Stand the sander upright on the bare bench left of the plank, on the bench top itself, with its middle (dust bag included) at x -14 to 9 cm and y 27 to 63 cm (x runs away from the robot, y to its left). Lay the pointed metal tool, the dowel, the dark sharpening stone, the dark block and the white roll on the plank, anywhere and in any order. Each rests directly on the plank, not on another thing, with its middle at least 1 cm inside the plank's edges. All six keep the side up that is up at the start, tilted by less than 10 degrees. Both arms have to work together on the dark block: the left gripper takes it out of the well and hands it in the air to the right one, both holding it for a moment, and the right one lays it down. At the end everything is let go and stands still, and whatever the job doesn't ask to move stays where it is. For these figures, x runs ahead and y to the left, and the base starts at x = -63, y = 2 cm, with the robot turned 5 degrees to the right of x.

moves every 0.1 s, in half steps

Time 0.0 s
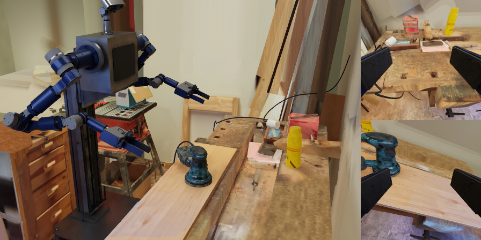C520 R463658590587536468477473407086e324641625 L537656770587534463461500408086e404645826 E500552

R507488497502496506500 B500500501
R513484495503494512500 L503492497
R526468494502490516500 L503492497
R531460492504486522500 L501494497
R525466492503488518500 L501494497
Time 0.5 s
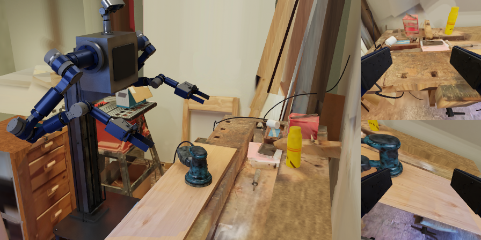C520 R468652588584547475486474404086e337645608 L537657770586535464461500408086e404644826 E500552

R517476493501492513500e562506445 L501494497
R507490497500496506500e529506482 L501496497
hold
R498504501
R498506501
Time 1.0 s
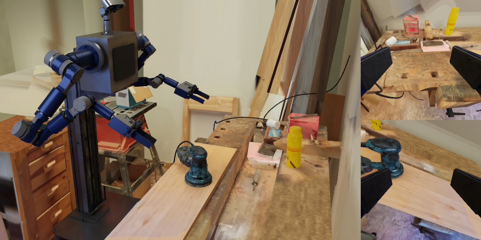C520 R470648588583551478490474404086e345646601 L537656770587534464462500408086e404645826 E500552

R498506501
hold
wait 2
B505501501
B510502501
B515503501
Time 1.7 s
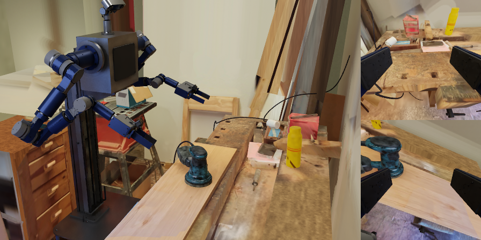C520 R471649587583551478490474404086e346646600 L537656770587534464461500408086e405645826 E500552

B518504501
B519504501
B518504500
B518504500
B518504501
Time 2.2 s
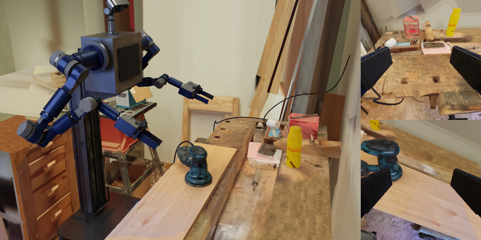C520 R477649586583551478490474404086e352646599 L543656769587534464461500408086e411645825 E500552

B518504501
B519504501
B519504501
B519504501
B518504501
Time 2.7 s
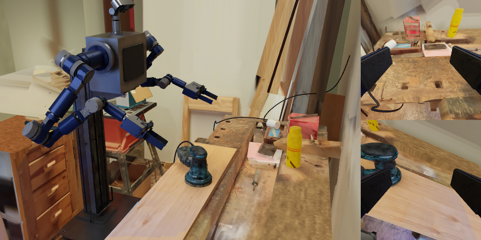C520 R483649585583551478491474404086e358646598 L549656768587534464462500408086e417645823 E500552

B518504501
B518504501
B518504501
B519504501
B519504501
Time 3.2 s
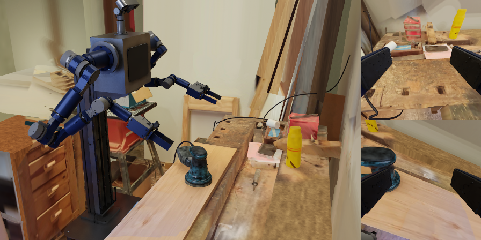C520 R489649584583551478491474404086e363646597 L554656767587534464462500408086e422645822 E500552

B519504501
B519504501
B518504501
B518504501
B518504500
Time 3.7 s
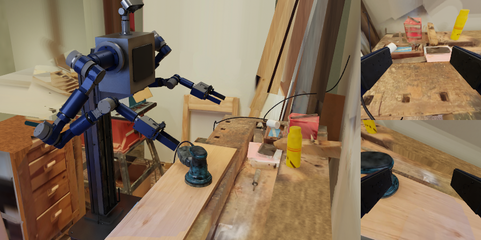C520 R495649583583551478491474404086e370646596 L560656766587534464462500407086e427645821 E500552

B518504501
B518504501
B518504501
B519504501
B519504501
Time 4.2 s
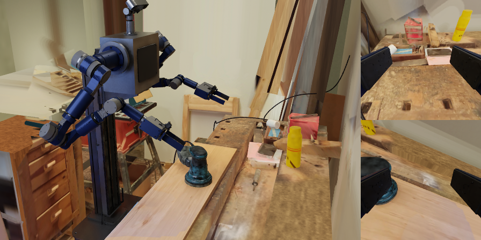C520 R501649582583551478491474404086e376646594 L566656765587534464462500407086e433645820 E500552

B519504501
B519504501
B518504501
B518503501
B518503501
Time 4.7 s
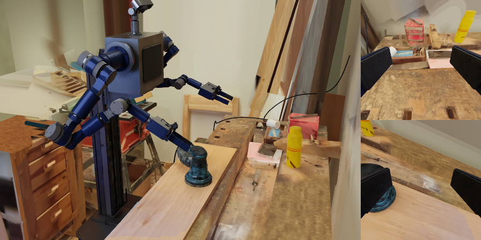C520 R508649581583551479491474404086e382646593 L572656764587534465462500407086e440645819 E500552

B518504500
B518504500
B518504501
B519504501
B519504501
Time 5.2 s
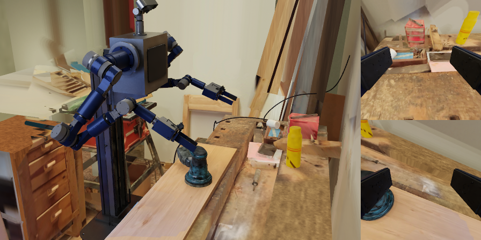C520 R514649580583551479492474404086e388646592 L578656763587534465463500407086e445645818 E500552

B519504501
B519504501
B518504501
B518504501
B518504501
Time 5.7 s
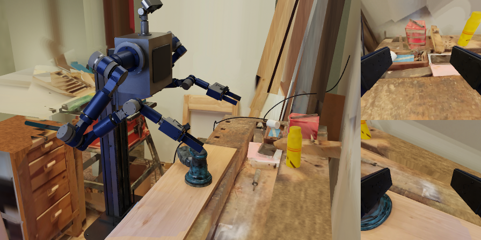C520 R520649579583551479492474404086e394646591 L584656763587534465463500407086e450645817 E500552

B518504501
B518504501
B518504501
B519504501
B519504501
